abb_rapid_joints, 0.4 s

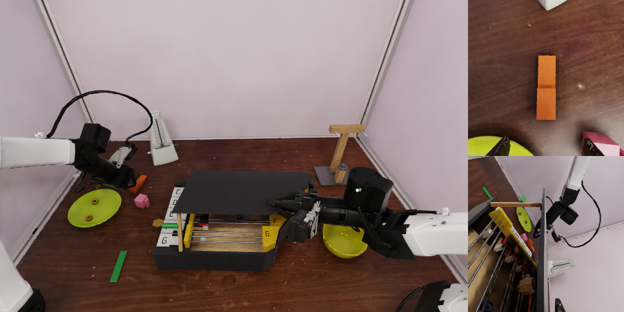R joints 42 70 23 41 -35 -71, 198 -95 206, 23 97 -8, 38 -2 92, 12. L joints -6 102 66 -25 6 10, 424 342 66, 47 -15 -87, -30 -95 1, 61. Camera -163 -8 630, 78 -1 -62, -2 -100 -1
T_ROB_R: MoveAbsJ [42.1,69.7,23.1,41.5,-34.7,-70.8], vmax, fine, tool0;
T_ROB_R: g_MoveTo 11.8;
T_ROB_L: MoveAbsJ [-5.8,101.9,66.2,-24.8,6.2,10.2], vmax, fine, tool0;
T_ROB_L: g_MoveTo 61.4;

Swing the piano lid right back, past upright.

T_ROB_R: MoveAbsJ [31.9,72.7,39.9,27.5,-51.2,-52.7], vmax, fine, tool0;
T_ROB_R: g_MoveTo 10.6;
T_ROB_L: g_MoveTo 60.2;
